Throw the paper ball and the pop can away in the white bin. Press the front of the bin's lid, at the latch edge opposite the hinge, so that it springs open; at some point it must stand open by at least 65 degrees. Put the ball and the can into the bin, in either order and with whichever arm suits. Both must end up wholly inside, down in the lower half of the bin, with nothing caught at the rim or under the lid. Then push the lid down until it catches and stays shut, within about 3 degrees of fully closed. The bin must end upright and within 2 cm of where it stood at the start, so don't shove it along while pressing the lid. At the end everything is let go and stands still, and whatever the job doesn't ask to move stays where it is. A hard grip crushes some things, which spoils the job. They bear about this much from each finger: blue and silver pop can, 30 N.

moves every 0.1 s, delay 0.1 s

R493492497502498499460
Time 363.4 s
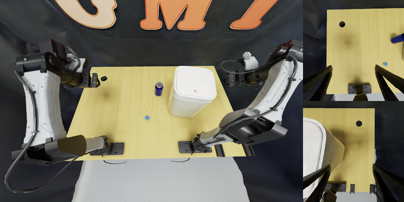C561 R609604342498589545600499508098 L420605338502590543600497502098

R485484494503496498460
R468473488506491495460
R454461485510487492460
R449459483512486490460
R452466484511487490471
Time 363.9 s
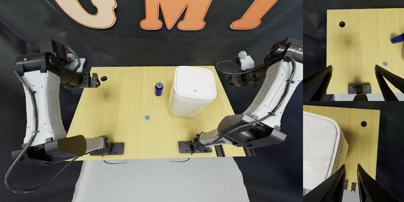C561 R602602340495589544599499514029 L420605338502590543600497502098

R456476486508488492486
R472487489504493495500
R473494489503494496500
R468497487502493496500
R460495486504490495500
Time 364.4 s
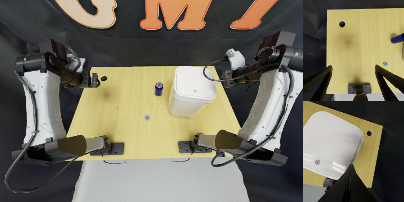C561 R582593336494585552593487533000 L420605338502590543600497502098

R473493489505494496500
R476494489505496496500
R477497491504495496500
R475498491504495496500
R480497492504496497500
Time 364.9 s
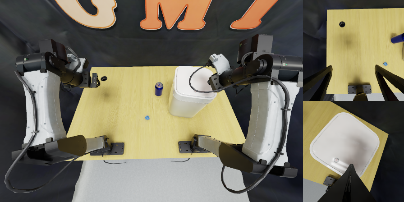C561 R569593333490584553587481546000 L420605338502590543600497502098

R486496493504498497500
R490497494504500498500
R492496495504500498500
R494496495504500499500
R494496496504500499500
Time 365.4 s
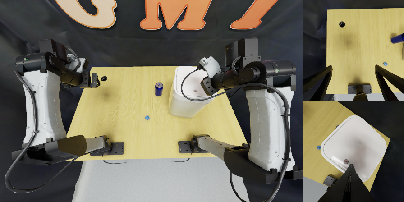C561 R560593331488584553581477553000 L420605338502590543600497502098

R494496496503500499500
R494496496503500499500
R495495497504500500500
R498495497504501500500
R500495497503501500500
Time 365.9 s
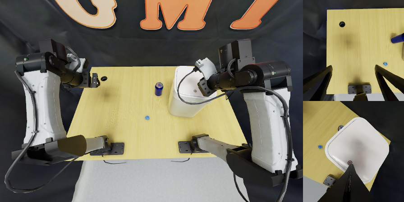C561 R556594330488584554579476556000 L420605338502590543600497502098

R502495498503502500500
R502495498503502500500
R501495498503501501500
R501495498503501501500
R501495498
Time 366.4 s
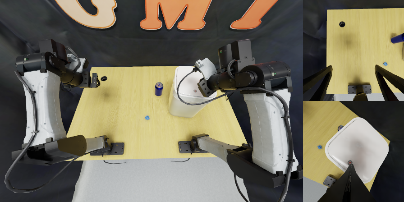C561 R556593330488583555580475555000 L420605338502590543600497502098

R501497499
hold
hold
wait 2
R501510501499501499500
R502520502498501499500
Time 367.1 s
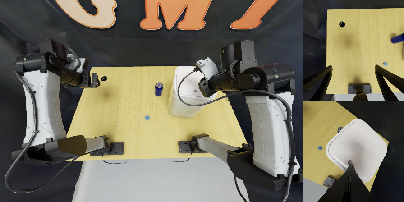C561 R556592329488582556580475554000 L420605338502590543600497502098

R503528502497502499500
R503530501497502499500
R503525500497501500500
R502520499
R501516500
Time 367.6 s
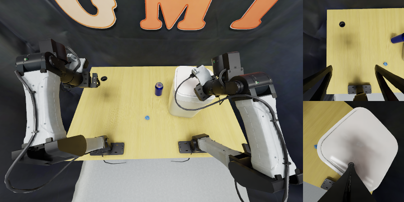C561 R557603330489584554580475554000 L420605338502590543600497502098

R501515499
R501515499
R501519498
R501519498496500499500
R501517498494500499500
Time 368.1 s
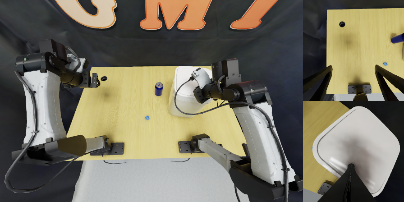C561 R557606331489580559581473552000 L420605338502590543600497502098

R501516497493500499500
R501515497493500499500
R501515497493500499500
R501515497493500499500
R501515497493500499500
R501515497493500499500
R501515497493500499500
R501515497493500499500
R499504496493499499500
R498493494493498498500
R489480489496493499500
R481468486501489500500
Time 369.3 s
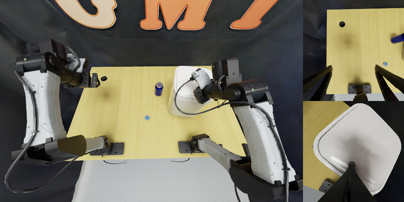C561 R557606329489583555580475554000 L420605338502590543600497502098

R470470484504484502500
R465475481506482503500
R471484484504485502500
R472494486502489501500
R470500488500491501500
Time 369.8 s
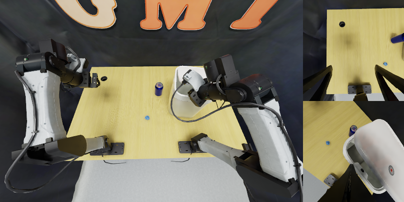C561 R544601322477584550566475571000 L420605338502590543600497502098

R466507489498492500500
R467517494496495499500
R468524498494498497500
R470527500493500496500
R480517501496501498500
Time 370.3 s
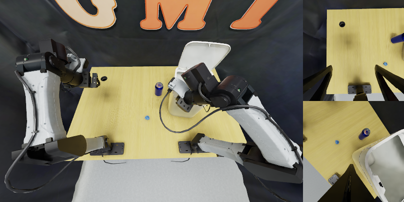C561 R530607318473587541555479581000 L420605338502590543600497502098

R481518501496502498516
R478522501495501497516
R473530501493500496512
R480522501495501497500
R482522501495501497518
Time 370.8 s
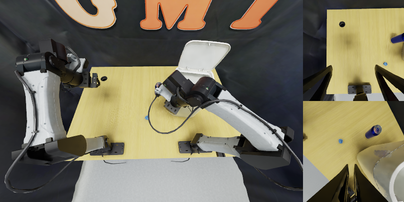C561 R521619318478592533553483583015 L420605338502590543600497502098

R479524502495500497517
R475532503493500495509
R482524501494500496500
R482524501495500498517
R478526501494499499516
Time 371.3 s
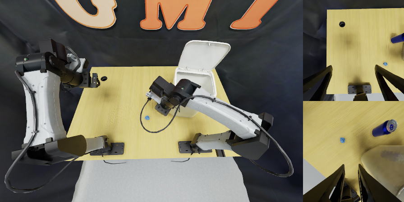C561 R514630319485595526553486584037 L420605338502590543600497502098

R475534500492499497508
R481527499493499497500
R481526498493499498510
R478527499493499499510
R474535499491498498505
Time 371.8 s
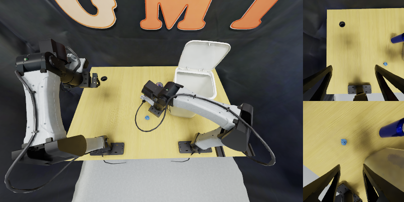C561 R507641321490597520553488584055 L420605338502590543600497502098

R481528497492498498500
R481526497493498499500
R480523498494499500500
R480525498493499499500
R482522498494499499500
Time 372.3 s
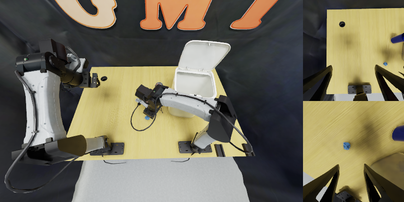C561 R501653321494599513552492585057 L420605338502590543600497502098

R482515499495499501500
R482509500497499503500
R482506500497499503500
R483504500498498503500
R483504501498498503500
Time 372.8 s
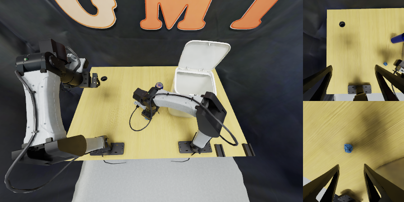C561 R499662321498600507552495585057 L420605338502590543600497502098

R482502502498498504500
R482502502498499503500
R481502502499499503500
R483499502499499504500
R485496502500499504500
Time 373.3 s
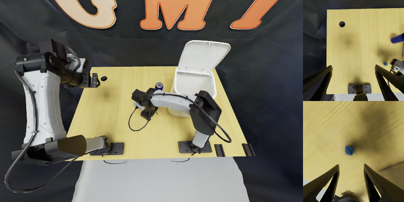C561 R497666321500600504552497586057 L420605338502590543600497502098

R486495502500499504500
R486495502500499504500
R486495502500499504500
R486495502500499504500
R489496501500499503500
R493498500
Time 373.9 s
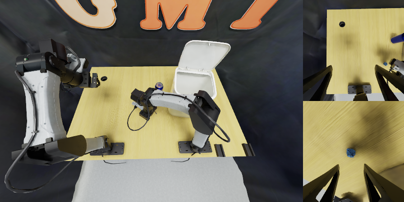C561 R495665321497600504551498586057 L420605338502590543600497502098

R497499500
hold
hold
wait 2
R499511500
R498522500
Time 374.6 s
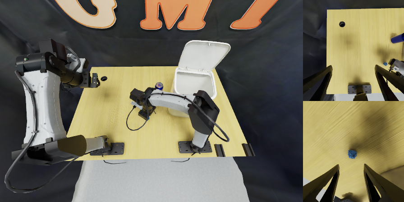C561 R493665322496600504551499586057 L420605338502590543600497502098

R501530498
R508533494497500496500
R510529493497500496500
R509523494498500497500
R509520494498500497500
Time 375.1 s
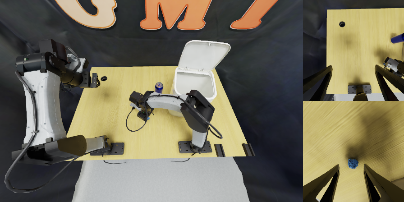C561 R490673323493600506551499586057 L420605338502590543600497502098

R510519494498500497500
R510518494498500496500
R510518494498500496500
R509517494498500497500
R510517494498500497500
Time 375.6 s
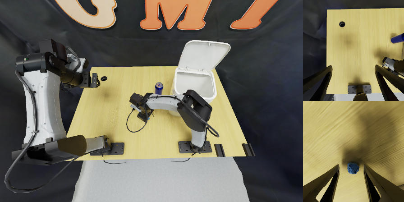C561 R490677323493600506551499586057 L420605338502590543600497502098

R511514494498500496500
R511511494498500496495
R510509494498500497495
R510508494498500497494
R510509494498500497494
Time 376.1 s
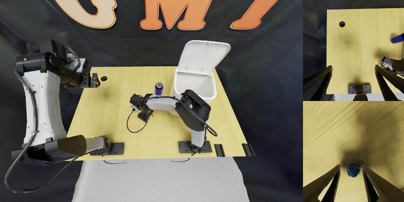C561 R490679323493600505551499586053 L420605338502590543600497502098

R508506496498500497494
R505504498499500499494
R503502499500500499494
R502501499500500499494
R501500500500500500494
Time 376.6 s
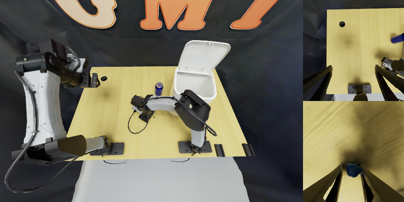C561 R492681321495600504551499586043 L420605338502590543600497502098

R501500500500500500494
R501500500500500500494
R501500500500500500494
R501500500500500499494
R501500500500500499494
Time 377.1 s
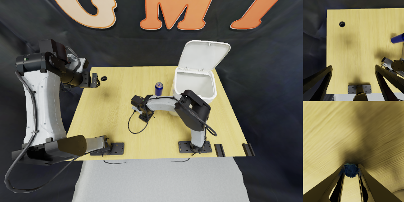C561 R492681321495600504551499586032 L420605338502590543600497502098

R501500501500500500494
R501500501500500500494
R501500500500500500494
R500500500500500500495
R500500500500500500495
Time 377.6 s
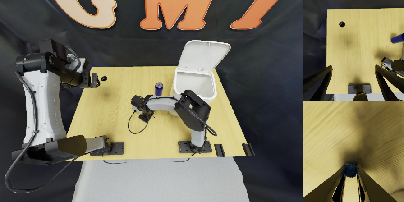C561 R492681321495600504551499586027 L420605338502590543600497502098

R501500500500500500507
hold
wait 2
R501489500
R501477500
R503455503503499500500
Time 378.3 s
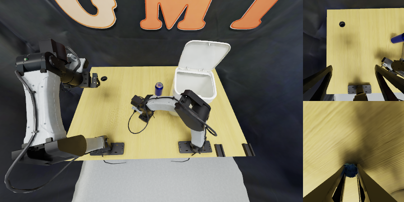C561 R493681321497600502551499586027 L420605338502590543600497502098

R499433511507498504500
R495415521512497509500
R492432522512496510500
R500435523513496507500
R511435523512496504500
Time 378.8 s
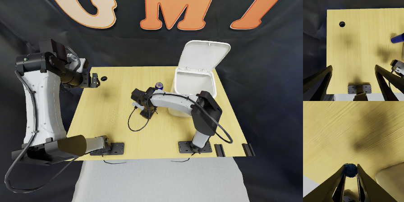C561 R497662320498600504549497587027 L420605338502590543600497502098

R515422526515495505500
R515413529518494508500
R517413528519493507500
R519421525518494506500
R519428523517494505500
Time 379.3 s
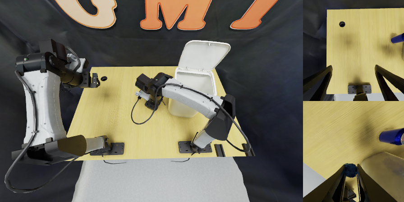C561 R503640326497599514545489589027 L420605338502590543600497502098

R521432521516494504500
R523432520516494504500
R529432521517494504500
R534432521518494504500
R537440520517495503500
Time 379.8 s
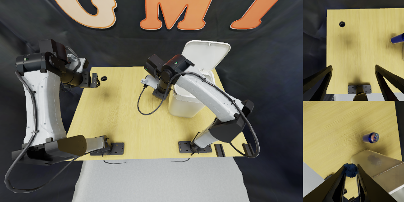C561 R513616333493596528540477589027 L420605338502590543600497502098

R538448517516495502500
R540460515513496500500
R542467513512496499500
R544476512511496498500
R544481510510495498500
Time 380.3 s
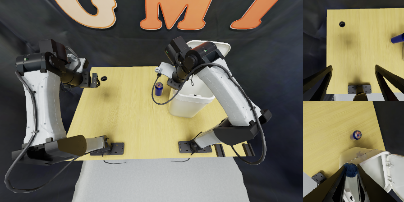C561 R528603341492592539539467586027 L420605338502590543600497502098

R543491509508495497500
R540499509506495496500
R527500505505494497500
R526502505505494497500
R528504506505494497500
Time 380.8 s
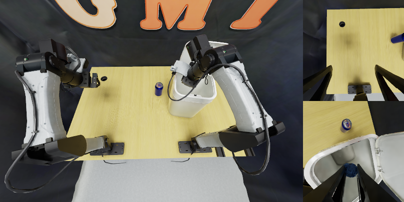C561 R545604346497590544537460584027 L420605338502590543600497502098

R532506506505496496500
R532509506505495496500
R532512507504495496500
R524507504504494497500
R520511503502494497500
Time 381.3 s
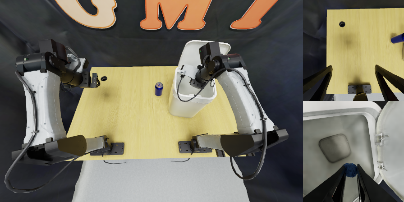C561 R559612350502589546535456583027 L420605338502590543600497502098

R519515504501494497500
R514509502501495498500
R510512500500495498500
R508516500499495498500
R506523497497496498500
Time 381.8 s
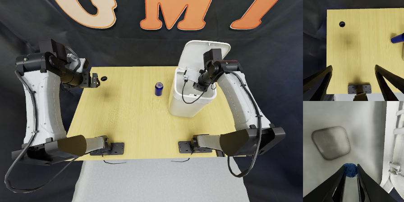C561 R566622352504590543530458586027 L420605338502590543600497502098

R504523496496495499500
R501523496496495499500
R500523497496495499500
R498524497495495499500
R498525497495495499500
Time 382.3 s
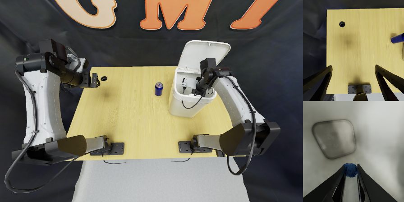C561 R567635349505594534525465590027 L420605338502590543600497502098

R497526498495495499500
R497526497494495499500
R497525497494495499500
R497524498495495499500
R497523498495495499500
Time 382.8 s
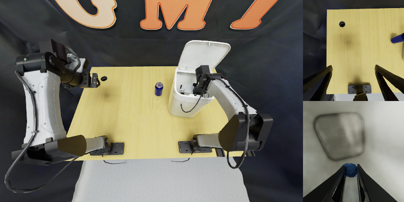C561 R567648346505597525522475594027 L420605338502590543600497502098

R496522498495494498500
R496522498495494498500
R496521498496494498500
R498513500498496499500
R499511500498496499500
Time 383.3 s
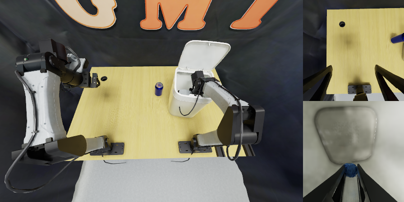C561 R566658344505599516517483597027 L420605338502590543600497502098

R499510502498496499500
R498512501498496499500
R498508501499496499500
R498506501499496499500
R499505502499497499500
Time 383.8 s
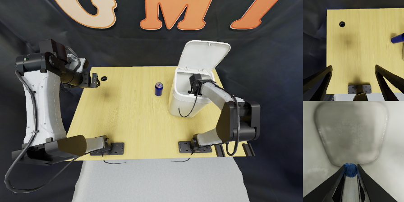C561 R566664342505599512514487598027 L420605338502590543600497502098

R498507502499497499500
R498507502499497499500
R498506502499496499500
R499504503500497499500
R499501503501497499519
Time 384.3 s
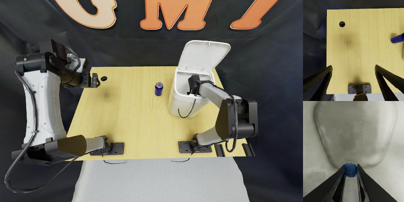C561 R565667342505599509513490599027 L420605338502590543600497502098

R499499504501498499519
R499498504501498499511
R499498504
R500498504
R500498504
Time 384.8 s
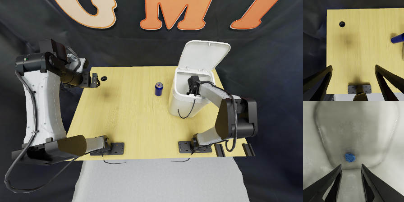C561 R565668341505599509512490599045 L420605338502590543600497502098

R500498504
R500497504
R500497504
R500497504
R500497504
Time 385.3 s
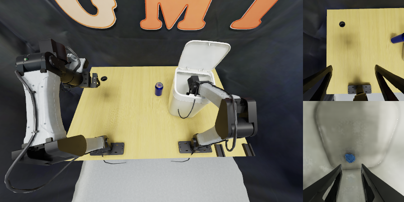C561 R565668341506599509510490599045 L420605338502590543600497502098

R500497504
R500498503
R500499502
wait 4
R500492502502501500500
R501485504504502501500
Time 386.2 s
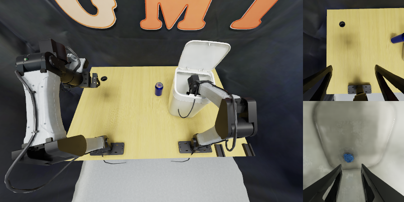C561 R565667342506599510510489599045 L420605338502590543600497502098

R502477505505503501500
R502472504507504501500
R502468504508505502500
R503467504508505502500
R503468503508506502500
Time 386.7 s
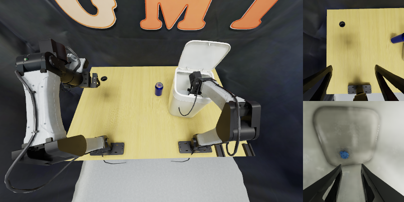C561 R565659346505598517511483598045 L420605338502590543600497502098

R504469503508507502500
R504468502508507502500
R505468503508507502500
R505467502508507503500
R506467502508507503500
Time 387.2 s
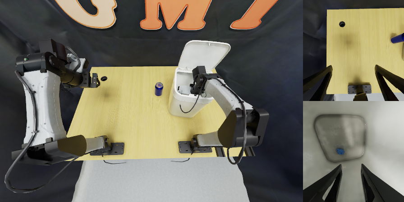C561 R565649348505597525514475596045 L420605338502590543600497502098

R505466502508508503500
R505465502509508503500
R505464501509507504500
R505463501509507504500
R504463501509507504500
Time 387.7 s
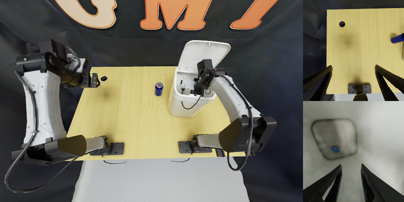C561 R566636351505594534519466592045 L420605338502590543600497502098

R502463501509507505500
R499463499508508505500
R496463498508508506500
R490463497508509507500
R486463496508511508500
